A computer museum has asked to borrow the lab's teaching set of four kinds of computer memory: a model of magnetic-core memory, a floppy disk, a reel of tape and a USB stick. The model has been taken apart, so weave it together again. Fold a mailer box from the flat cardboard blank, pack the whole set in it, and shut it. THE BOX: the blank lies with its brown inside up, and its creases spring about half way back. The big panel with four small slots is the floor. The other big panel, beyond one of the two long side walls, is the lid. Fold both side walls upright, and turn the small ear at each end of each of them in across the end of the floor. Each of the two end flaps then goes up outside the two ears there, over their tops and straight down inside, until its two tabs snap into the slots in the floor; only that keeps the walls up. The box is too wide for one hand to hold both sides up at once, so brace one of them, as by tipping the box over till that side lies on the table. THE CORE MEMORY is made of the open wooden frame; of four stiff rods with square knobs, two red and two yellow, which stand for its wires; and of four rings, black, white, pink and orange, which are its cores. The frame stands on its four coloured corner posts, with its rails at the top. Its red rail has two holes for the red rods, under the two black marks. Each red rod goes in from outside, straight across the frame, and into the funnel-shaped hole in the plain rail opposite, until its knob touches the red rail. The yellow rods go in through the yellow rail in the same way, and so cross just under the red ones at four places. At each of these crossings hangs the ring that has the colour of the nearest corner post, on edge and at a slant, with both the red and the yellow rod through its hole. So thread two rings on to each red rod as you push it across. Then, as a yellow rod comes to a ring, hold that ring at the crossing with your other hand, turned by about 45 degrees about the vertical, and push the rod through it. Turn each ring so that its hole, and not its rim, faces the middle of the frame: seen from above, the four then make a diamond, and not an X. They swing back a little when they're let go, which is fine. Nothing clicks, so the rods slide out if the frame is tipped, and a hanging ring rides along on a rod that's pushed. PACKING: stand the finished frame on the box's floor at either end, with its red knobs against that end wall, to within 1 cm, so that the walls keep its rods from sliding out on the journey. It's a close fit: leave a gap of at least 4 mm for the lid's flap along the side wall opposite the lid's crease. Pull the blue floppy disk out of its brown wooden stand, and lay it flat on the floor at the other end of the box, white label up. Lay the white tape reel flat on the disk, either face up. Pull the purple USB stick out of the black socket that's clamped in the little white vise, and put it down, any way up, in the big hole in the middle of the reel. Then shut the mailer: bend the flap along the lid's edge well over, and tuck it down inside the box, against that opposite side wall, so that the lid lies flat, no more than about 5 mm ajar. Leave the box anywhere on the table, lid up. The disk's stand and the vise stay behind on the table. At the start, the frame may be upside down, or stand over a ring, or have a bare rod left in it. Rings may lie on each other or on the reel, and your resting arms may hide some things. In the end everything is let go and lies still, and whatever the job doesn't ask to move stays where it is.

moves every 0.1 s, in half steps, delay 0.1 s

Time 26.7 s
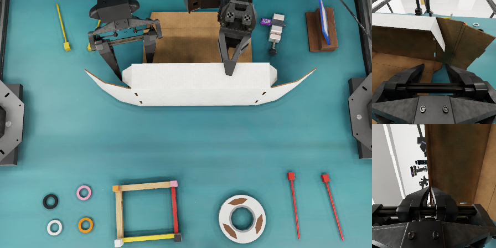C578 R521655303479507402504600506003 L473677310517547414402502482056

R502508501 L415490515494490498500
R503508502 L432492514494492501500
R502508501 L431492511494492501500
R502508501 L425492509493492500500
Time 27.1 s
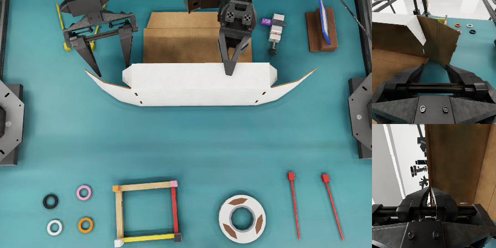C578 R521655303479507402504600506003 L461676313522545413403502477056

R502508501 L414492512493492500500
R502508501 L430494513493492500500
R502506501 L438496482493492500500
R503508502 L442496456491492499500
